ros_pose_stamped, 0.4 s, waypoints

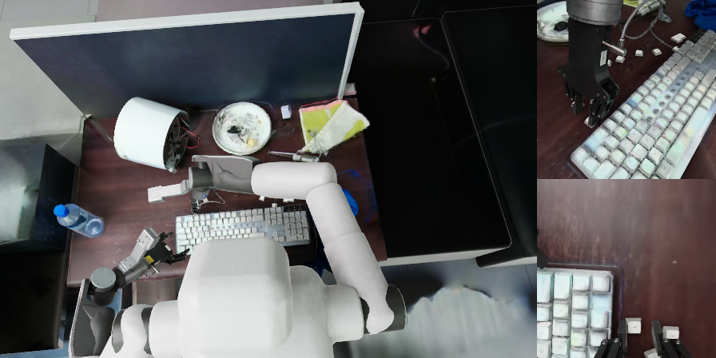R 370 204 29, 0 29 -96, 100 5 2, 25. L 244 252 49, 49 -57 -65, -76 -65 0, 70. Camera 5 -33 1188, 35 -2 -94, -9 -100 -2
right_pose: {position: {x: 0.3698, y: 0.2043, z: 0.0294}, orientation: {x: -0.682, y: -0.717, z: -0.106, w: 0.100}}
right_gripper: {position: 0.0254}
left_pose: {position: {x: 0.2435, y: 0.2515, z: 0.0489}, orientation: {x: 0.826, y: -0.380, z: 0.379, w: 0.172}}
left_gripper: {position: 0.0704}

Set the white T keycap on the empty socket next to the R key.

right_pose: {position: {x: 0.3673, y: 0.2052, z: 0.0141}, orientation: {x: -0.685, y: -0.713, z: -0.103, w: 0.106}}
right_gripper: {position: 0.0235}
left_pose: {position: {x: 0.2435, y: 0.2515, z: 0.0489}, orientation: {x: 0.827, y: -0.380, z: 0.378, w: 0.173}}
